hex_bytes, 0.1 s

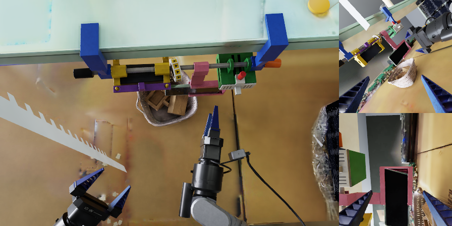R 136 765 189, 21 -2 98, -1 100 2, 102. L -153 731 -14, 69 -15 70, 61 65 -46, 103. Camera 924, 0 97 24, 100 0 0

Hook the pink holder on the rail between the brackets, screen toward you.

8068027E180080080000180080080080080080001C
